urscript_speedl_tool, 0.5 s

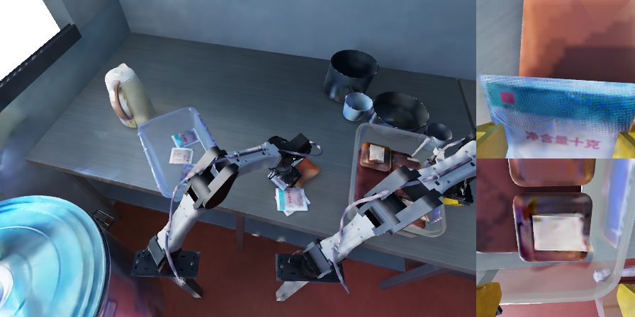R 544 692 329, 6 100 3, 94 -5 -33, 83. L 163 854 501, 18 95 27, 72 6 -69, 65. Camera 890, -1 83 56, 100 1 0

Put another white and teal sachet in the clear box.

speedl(in_tool([0.000, 0.000, 0.000, 0.00, 0.00, 0.00]), a=5) # right
rq_move(30) # right
speedl(in_tool([0.012, -0.001, -0.029, 0.01, 0.00, 0.00]), a=5) # left
rq_move(90) # left
